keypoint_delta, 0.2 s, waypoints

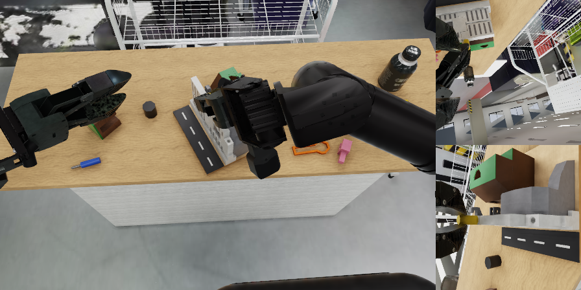R -18 573 405, -32 71 63, -88 2 -47, 13. L -156 450 336, 74 26 62, 37 -93 -5, 60. Camera 827, 0 89 45, 100 0 0

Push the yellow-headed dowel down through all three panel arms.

R500503499515498509484499493 L498501498498500504491507504
